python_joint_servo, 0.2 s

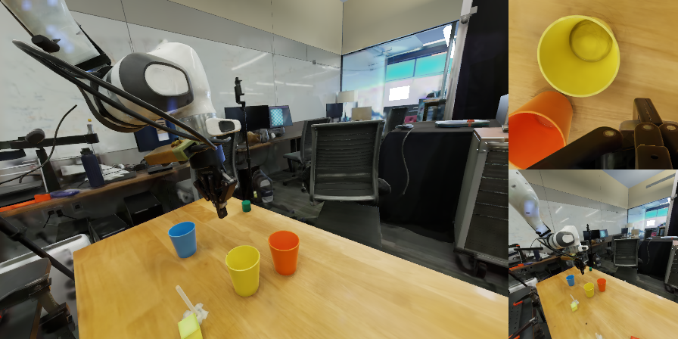R joints -2 18 2 -131 -19 152 3, 541 -15 176, 5 -14 -99, -22 97 -14, 0. Camera 361 -370 381, 61 74 -28, 75 -65 -10
arm.servo_j([-0.035, 0.317, 0.030, -2.285, -0.323, 2.646, 0.050])
arm.gripper.move(0.000)

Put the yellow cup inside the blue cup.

arm.servo_j([-0.061, 0.359, 0.030, -2.278, -0.319, 2.673, 0.024])
arm.gripper.move(0.039)
